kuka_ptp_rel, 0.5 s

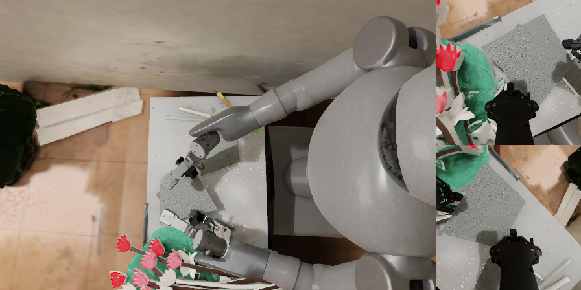R joints 23 -2 -35 -54 -13 42 25, 475 13 53, 35 33 -88, 75 -66 5, 0. L joints -11 16 22 -75 -6 61 -17, 430 178 52, 28 -18 -94, -39 -92 6, 0. Camera 343 85 1283, 1 -15 -99, -100 -5 0

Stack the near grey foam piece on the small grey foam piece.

R: PTP_REL {A1 9.66, A2 -4.44, A3 0.11, A4 21.12, A5 3.09, A6 -10.30, A7 -2.41}
L: PTP_REL {A1 -4.30, A2 -2.57, A3 -0.29, A4 10.51, A5 0.21, A6 -5.26, A7 0.48}
